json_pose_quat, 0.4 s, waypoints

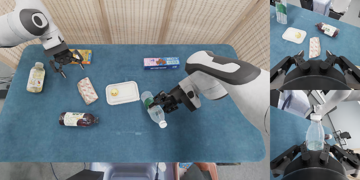R 439 -81 116, -51 71 -49, 20 65 73, 55. L 579 342 125, -46 -34 -82, -60 80 0, 85. Camera 287 1 760, 35 3 -94, 12 -99 1
{"right": {"position": [0.439, -0.081, 0.116], "rotation": [0.286, 0.019, -0.864, -0.415], "gripper": 0.055}, "left": {"position": [0.579, 0.342, 0.125], "rotation": [0.284, 0.299, -0.906, 0.097], "gripper": 0.085}}

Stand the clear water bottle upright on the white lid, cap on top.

{"right": {"position": [0.470, -0.045, 0.135], "rotation": [0.353, -0.175, -0.790, -0.470], "gripper": 0.015}, "left": {"position": [0.579, 0.342, 0.126], "rotation": [0.285, 0.299, -0.906, 0.096]}}
